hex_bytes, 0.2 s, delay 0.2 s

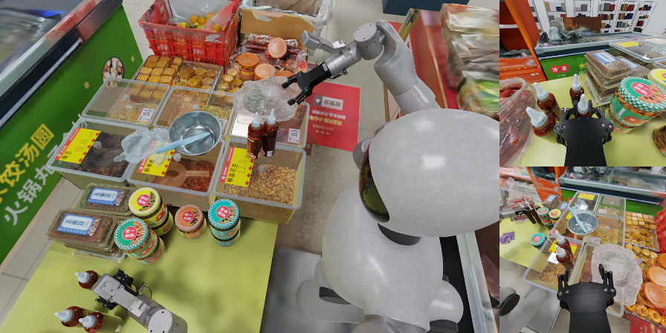R 131 592 667, -80 59 -12, -16 -1 99, 71. L -394 818 139, -84 34 43, 46 1 89, 27. Camera 992, 1 84 55, 100 -1 0

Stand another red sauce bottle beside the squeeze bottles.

8008008008008008000007F480B80180280280C684
